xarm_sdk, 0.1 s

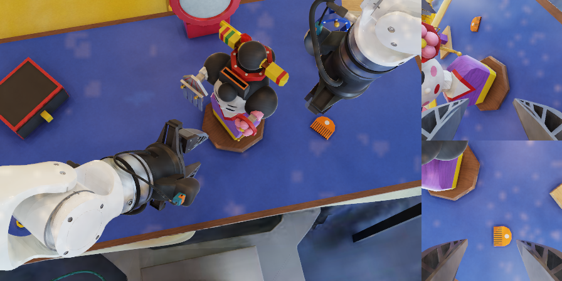R 370 -209 348, 11 10 -99, 65 -76 -1, 50. L 316 15 321, 38 -63 -68, -66 34 -67, 46. Camera 78 31 1036, 34 -5 -94, -15 -99 0
right.set_servo_cartesian([370.3, -208.7, 347.5, -179.6, -8.6, 40.2])
right.set_gripper_position(525)
left.set_servo_cartesian([315.9, 15.5, 320.5, -135.5, -16.7, -132.6])
left.set_gripper_position(489)

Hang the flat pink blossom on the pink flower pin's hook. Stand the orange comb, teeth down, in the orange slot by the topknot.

right.set_servo_cartesian([371.6, -220.6, 318.6, -179.6, -5.5, 39.2])
right.set_gripper_position(517)
left.set_servo_cartesian([316.4, 18.2, 315.9, -139.4, -13.4, -133.1])
left.set_gripper_position(480)
